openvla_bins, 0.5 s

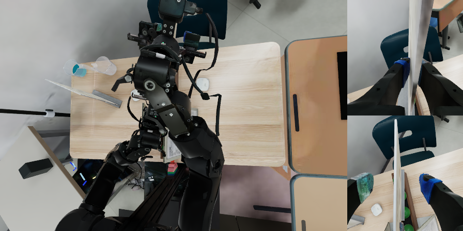R -2 -206 394, 14 -72 68, 97 23 3, 56. L -27 -122 506, 20 -95 24, 98 21 4, 3. Camera 850, -22 -5 -97

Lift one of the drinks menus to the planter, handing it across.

128 127 132 129 129 128 0 128 128 125 128 128 128 0
